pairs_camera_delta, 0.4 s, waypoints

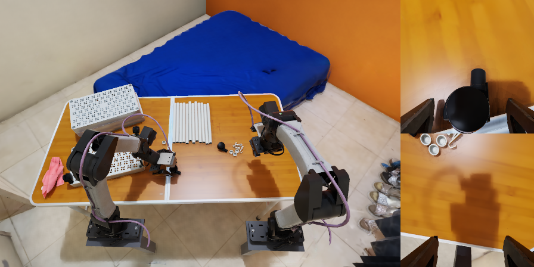R 244 72 874, -1 45 89, 97 -20 11, 54. L -127 158 993, 69 50 51, -22 83 -51, 62. Camera 947, -1 -53 -85

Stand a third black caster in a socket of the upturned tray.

R: position x=+0 y=+0 z=+0 rotation rx=-0.3 ry=+0.1 rz=-0.1 grip=-1 | L: position x=+0 y=+0 z=+0 rotation rx=+0.3 ry=+0.0 rz=-0.1 grip=-62
